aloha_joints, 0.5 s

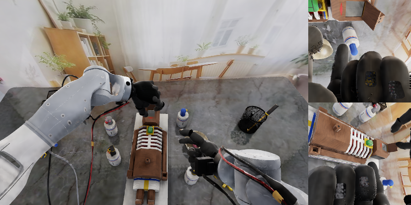R joints -100 -49 70 -135 82 45 -56, 373 -96 213, 67 74 -1, -15 14 98, 58, tips -35 -113 220, -17 -182 209, -6 -114 116, 1 -118 100, 4 -112 83. L joints 39 -67 -37 -70 63 -45 -14, 525 -5 171, -24 -10 -97, 61 -79 -7, 30, tips -16 148 195, -7 178 188, -14 134 98, -5 130 90, 3 129 80. Camera 98 -12 714, 66 -1 -75, -1 -100 0
[0.679, -1.175, -0.646, -1.219, 1.106, -0.782, -0.246, 0.33, -0.016, 0.148, 0.195, -0.007, 0.178, 0.188, -0.014, 0.134, 0.098, -0.005, 0.130, 0.090, 0.003, 0.129, 0.080, -1.741, -0.846, 1.226, -2.361, 1.428, 0.784, -0.983, 0.62, -0.035, -0.113, 0.220, -0.017, -0.182, 0.209, -0.006, -0.114, 0.116, 0.001, -0.118, 0.100, 0.004, -0.112, 0.083]

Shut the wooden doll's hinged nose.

[0.708, -1.243, -0.731, -1.247, 0.936, -0.475, -0.582, 0.35, -0.016, 0.148, 0.195, -0.007, 0.178, 0.188, -0.013, 0.134, 0.098, -0.005, 0.130, 0.090, 0.003, 0.129, 0.080, -1.741, -0.846, 1.226, -2.361, 1.428, 0.784, -0.983, 0.63, -0.034, -0.114, 0.220, -0.017, -0.182, 0.209, -0.006, -0.114, 0.116, 0.001, -0.118, 0.100, 0.004, -0.112, 0.083]
